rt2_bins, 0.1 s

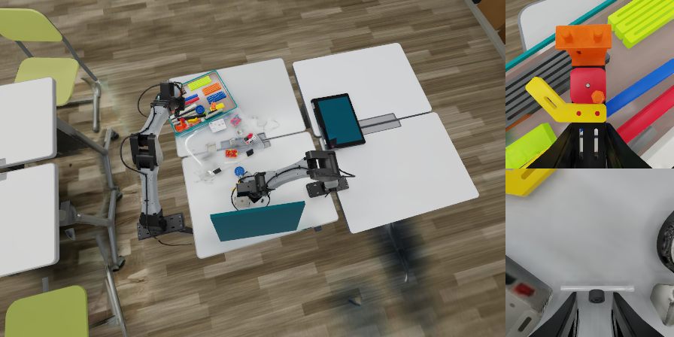R 50 -57 14, 9 7 -99, 50 -86 -1, 28. L 611 222 40, 60 -15 -79, -32 -94 -7, 24. Camera -166 31 1160, 28 -9 -96, -23 -97 2

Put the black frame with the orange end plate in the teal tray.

0 128 128 128 128 128 128 183 128 128 126 129 128 126 203
